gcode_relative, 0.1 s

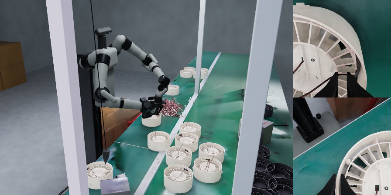R 297 -32 65, -58 42 -70, 59 81 0, 5. L 371 54 64, -6 -9 -99, 63 77 -11, 10. Camera 892 -1665 845, -31 89 -34, 94 33 0

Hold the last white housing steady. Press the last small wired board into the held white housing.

T1 G91 G1 X0.0 Y0.0 Z0.0 A0.0 B0.0 C0.0 S0.0
T2 G91 G1 X0.0 Y0.0 Z0.0 A0.0 B0.0 C0.0 S10.7
